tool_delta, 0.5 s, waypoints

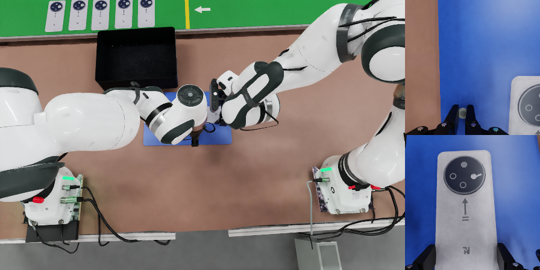R 61 1020 419, -35 94 0, -2 -1 100, 73. L -26 1008 321, 1 100 0, -4 0 100, 12. Camera 1029, 0 95 31, 100 0 0

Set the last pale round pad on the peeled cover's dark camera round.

R497498500500499500487 L507567476500502501492
